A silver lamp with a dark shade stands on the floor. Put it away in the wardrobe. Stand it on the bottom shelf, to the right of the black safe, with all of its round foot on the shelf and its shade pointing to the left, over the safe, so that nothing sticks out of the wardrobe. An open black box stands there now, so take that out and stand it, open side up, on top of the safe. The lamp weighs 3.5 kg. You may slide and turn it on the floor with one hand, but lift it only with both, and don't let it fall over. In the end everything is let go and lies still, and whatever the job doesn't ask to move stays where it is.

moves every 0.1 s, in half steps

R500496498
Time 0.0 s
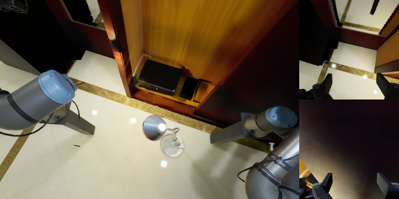C568 R689648342488548587599511508088 L344647423504587549600499492088

R497482494500502502500
R495460486500506504500
R490436481501510508500
R483418474501514510500
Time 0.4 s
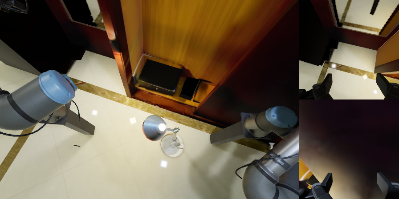C568 R687640340490547587599514503088 L344647423504587549600499492088

R477400466503516512500
R468386459503520514500
R459374456504522516500
R447366453504524516500
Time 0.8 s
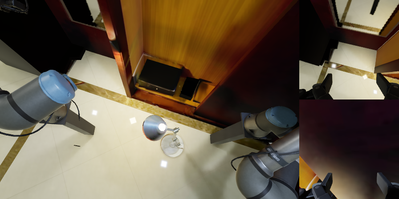C568 R681620332497545589597522492088 L344647423504587549600499492088

R435360452506526518500
R421358454506528518500
R407360457506530520500
R394362464508530519500
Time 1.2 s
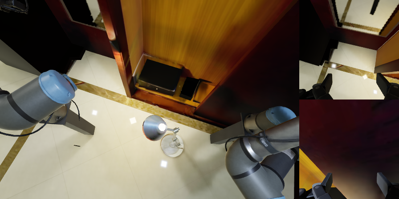C568 R666595324508542590591533476088 L344647423504587549600499492088

R381368474510532521500
R372376487510532521500
R365388499510532521500
R361400514512530519500
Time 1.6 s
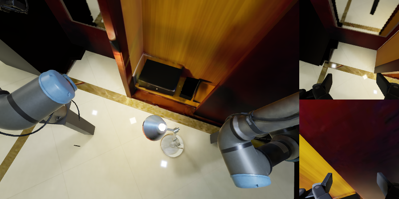C568 R643573322521538590580546462088 L344647423504587549600499492088

R358412530514530519500
R360426546514530517500
R367440561514530517500
R377454573514530517500
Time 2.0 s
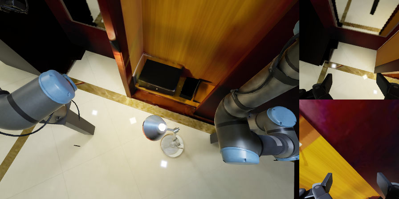C568 R617560330534533588566558452088 L344647423504587549600499492088

R388466582516528517500
R398478589516526515500
R413488593513524513500
R427494594511522511500
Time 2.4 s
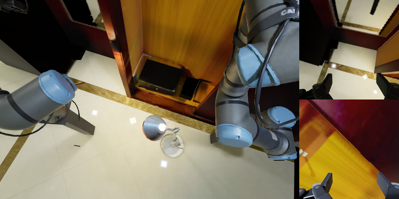C568 R600557344544529585554567449088 L344647423504587549600499492088

R443500590511520509500
R454504583511518507500
R465508572511514507500
R476506559509512505500
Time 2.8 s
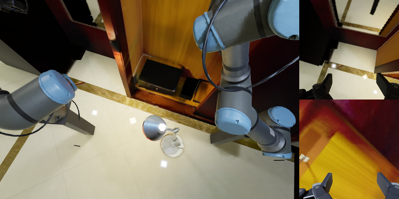C568 R590558360553526581544573448088 L344647423504587549600499492088

R486506544507508505500
R493502527502506502500
R499500512
hold
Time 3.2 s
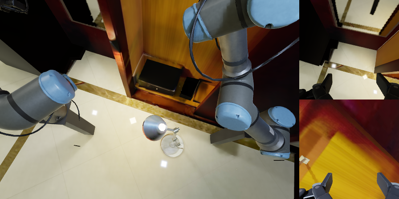C568 R588559365555525580542574448088 L344647423504587549600499492088

hold
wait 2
R496496504
R482492518501500492500
R458486540502500482500
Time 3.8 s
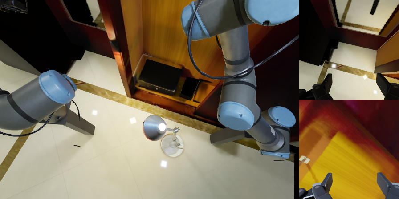C568 R587558366555525580542574448088 L344647423504587549600499492088

R430484565503498470500
R402488590500498462500
R383498612497496454500
R365518634495494450500
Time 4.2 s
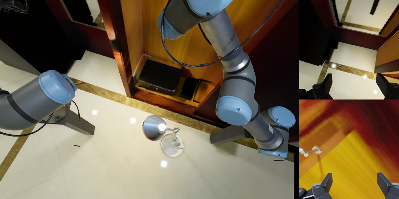C568 R569556383558510581561560449088 L344647423504587549600499492088

R356542653493490446500
R346578672486486445500
R350618684478486444500
R360656687472484444500
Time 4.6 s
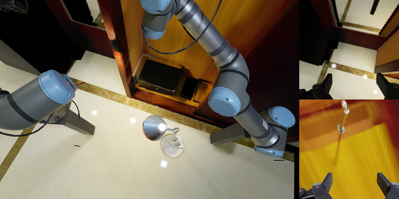C568 R543571414553498585581531450088 L344647423504587549600499492088

R380694687467484447500
R403726678461484452500
R438748661458488458500
R471752634456492466500
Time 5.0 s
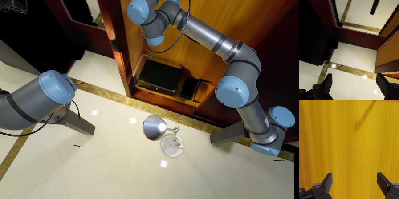C568 R527611445545505589589494455088 L344647423504587549600499492088

R493754615457494468500
R513748589457496472500
R528716563462498478500
R534680541466500483500
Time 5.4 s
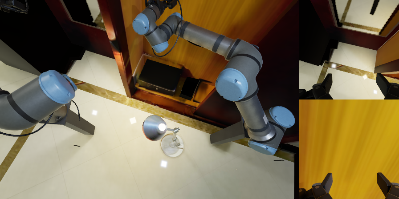C568 R529654460545520587587468462088 L344647423504587549600499492088

R533636525475500488500
R523582514483500494500
R511536505494500499500
R502506502
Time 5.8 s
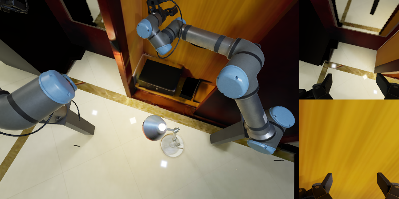C568 R533668463546527585586461466088 L344647423504587549600499492088

hold
hold
hold
R498520502
R499576510498502504500
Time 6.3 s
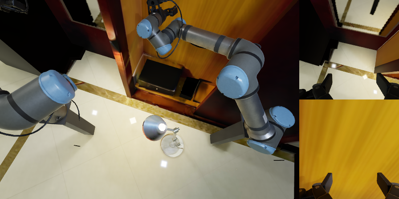C568 R533669463546527585586462465088 L344647423504587549600499492088

R500662518497504510500
R510752523496506517500
R526820516494506521500
R523728508495504515500
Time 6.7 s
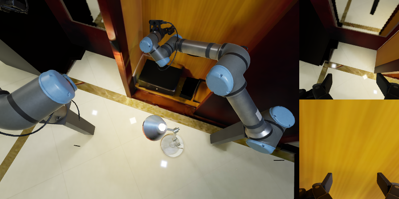C568 R535712466546533582588470463088 L344647423504587549600499492088

R540754494494506517500
R564796474494510521500
R562766474494508519500
R578764454494510519500
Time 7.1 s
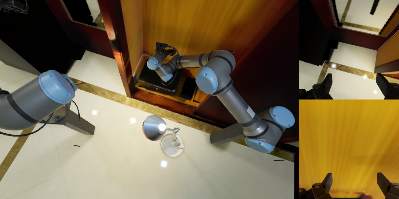C568 R545757462545541579589479460088 L344647423504587549600499492088

R603784429492512523500
R594754436494512519500
R606734419494512519500
R620730398494514521500
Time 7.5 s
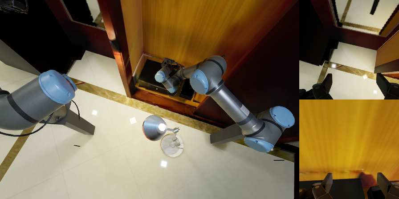C568 R562800450545549574588489454088 L344647423504587549600499492088

R613708404492512517500
R607672403494512517500
R606654397493512515500
R635682366494516519500
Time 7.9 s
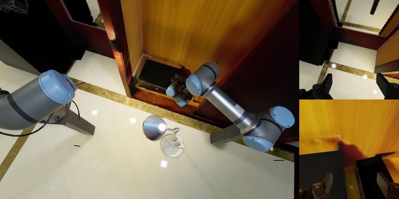C568 R583834430545558568585497447088 L344647423504587549600499492088

R604628393493512515500
R567578429497508508500
R531534467498504504500
R509512489
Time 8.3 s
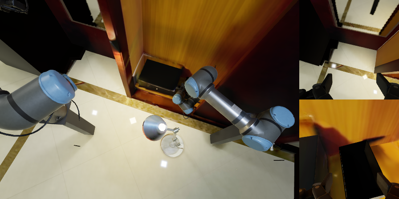C568 R594847419545561565582500443088 L344647423504587549600499492088

R504504496
R502504498
R502504498
R502504498
R502502498
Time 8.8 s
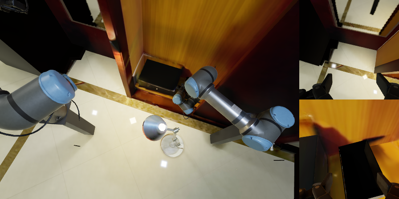C568 R594848419545561565582500443088 L344647423504587549600499492088

hold
hold
R500512502500500500488
R502524504498498500488
R503534508498498500489
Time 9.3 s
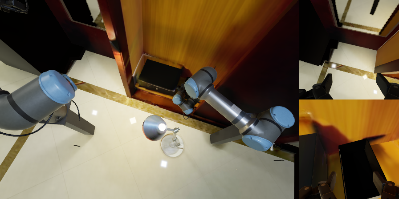C568 R595850419544562565583500444076 L344647423504587549600499492088

R503532508
R501528508
R503528506500498500500
R505530508
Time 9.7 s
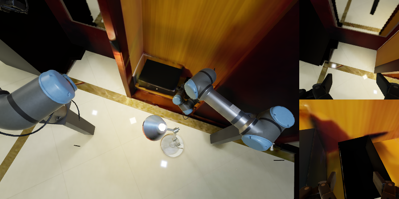C568 R595855420544562565583500444076 L344647423504587549600499492088

R505532508500496500500
R505530510
R503526508
R503526508
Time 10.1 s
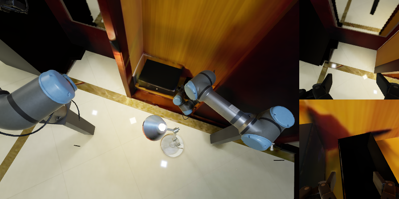C568 R596861422543562566584500445076 L344647423504587549600499492088

R503530506
R505534506
R505532506
R505522506
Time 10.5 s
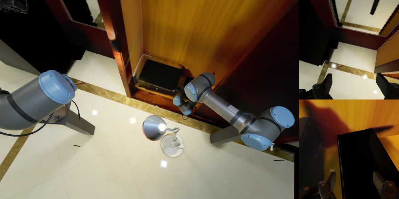C568 R597866423543562566584500445076 L344647423504587549600499492088

R505524506
R505526506
R505532508
R503524506
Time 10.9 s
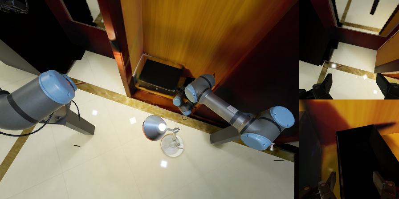C568 R597871424543562566584500445076 L344647423504587549600499492088

R502514504
R500504500
R500500500500500498460
R500500500500500500460
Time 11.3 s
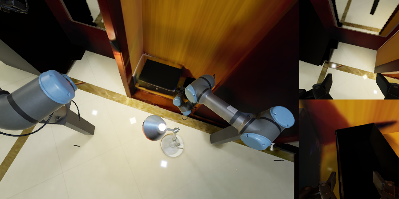C568 R597872424543562566584499445067 L344647423504587549600499492088

R500500500502500500460
R500500500500500500460
R500500500500500498460
R498498500500500500466
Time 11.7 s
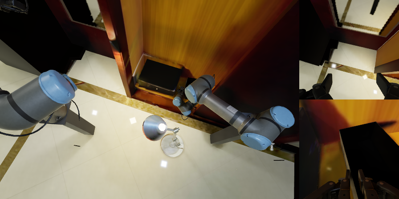C568 R598873424543562565584499445012 L344647423504587549600499492088

R498496502502500500480
R498498502502500502495
hold
hold
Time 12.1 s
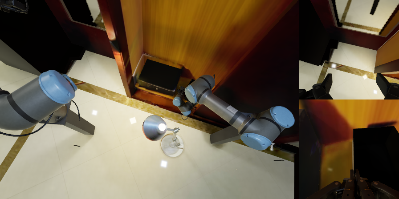C568 R597872424543561566584500445004 L344647423504587549600499492088

hold
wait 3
R500488500
R500476500
R498446498
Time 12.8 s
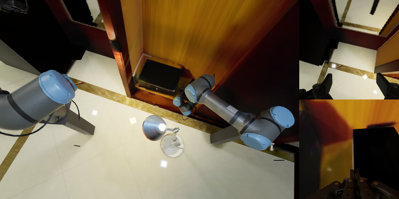C568 R598870423543562566584500445004 L344647423504587549600499492088

R494426501
R492402499
R488392499
R486384497
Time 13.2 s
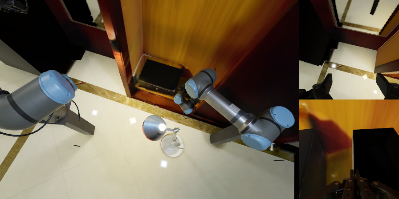C568 R597854423543562566584500445004 L344647423504587549600499492088

R482384498
R478386498
R474388501
R462392506
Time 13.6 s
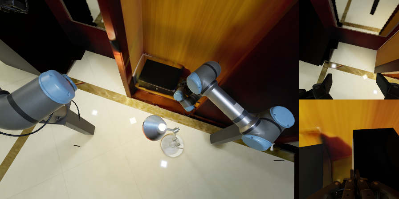C568 R593834422543562566584500445004 L344647423504587549600499492088

R455396511
R465432510
R484468506
R498496502
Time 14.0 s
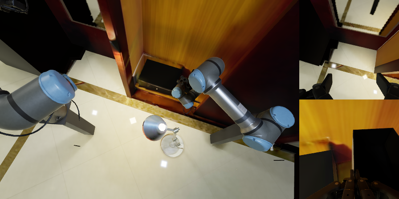C568 R588824424543562566584500445004 L344647423504587549600499492088

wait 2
R490502505
R468510519500496500496
R433522537500494500496
R401534552500490498496
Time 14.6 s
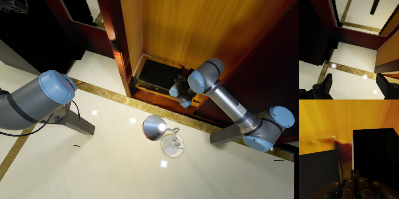C568 R581826428541562567585500447004 L344647423504587549600499492088

R375536561500490500496
R360534564500488500496
R353528559500488500496
R355520553500486500496
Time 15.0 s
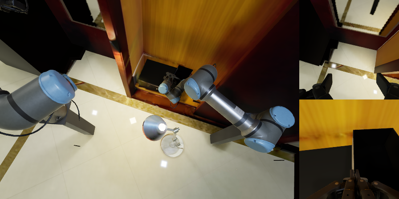C568 R556832439537561570589500454004 L344647423504587549600499492088

R366512544500488500496
R385506534500490500496
R408502521500492500496
R443500512
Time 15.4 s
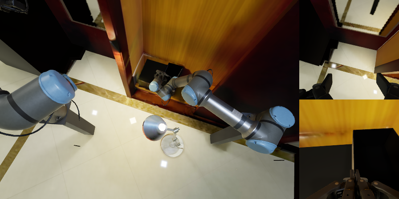C568 R536832446532561572591501459004 L344647423504587549600499492088

R474500505
R494502499
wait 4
R500504500
R500506500
